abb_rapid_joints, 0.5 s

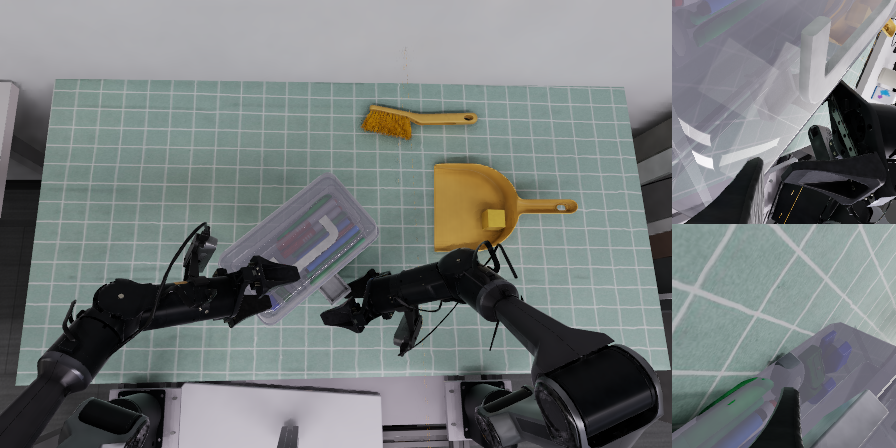R joints 21 97 -34 79 54 101, 173 -43 87, -15 79 -59, -53 44 73, 80. L joints -20 73 -31 -79 48 12, 196 59 178, 15 -85 -50, 34 -43 83, 98. Camera 147 12 868, 21 -6 -98, -1 -100 6
T_ROB_R: MoveAbsJ [21.4,97.1,-33.7,78.6,54.5,101.2], vmax, fine, tool0;
T_ROB_R: g_MoveTo 80.4;
T_ROB_L: MoveAbsJ [-20.0,72.7,-30.8,-79.1,48.5,11.9], vmax, fine, tool0;
T_ROB_L: g_MoveTo 98.4;

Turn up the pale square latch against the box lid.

T_ROB_R: MoveAbsJ [22.1,93.5,-38.5,73.7,56.6,109.3], vmax, fine, tool0;
T_ROB_R: g_MoveTo 80.2;
T_ROB_L: MoveAbsJ [-20.0,72.9,-30.9,-77.6,48.1,10.7], vmax, fine, tool0;
T_ROB_L: g_MoveTo 98.5;
